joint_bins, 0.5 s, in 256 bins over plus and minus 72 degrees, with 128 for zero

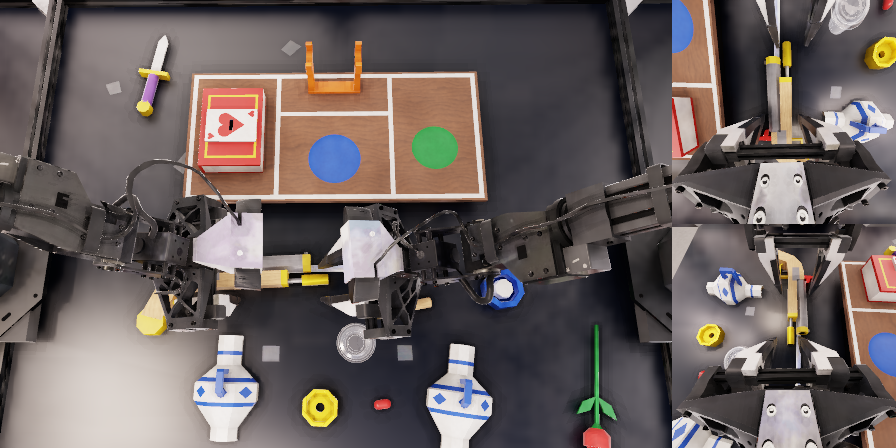R joints 2 20 38 -3 -17 1, -18 12 30, -5 75 -66, 100 7 0, 36. L joints -2 3 50 4 17 -8, -6 133 19, 1 -34 -94, -100 -3 1, 60. Camera -131 -2 693, 27 1 -96, 0 -100 -1

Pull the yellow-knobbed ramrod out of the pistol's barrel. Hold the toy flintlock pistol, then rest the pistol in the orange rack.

128 130 126 128 128 128 150 128 128 128 128 128 128 254
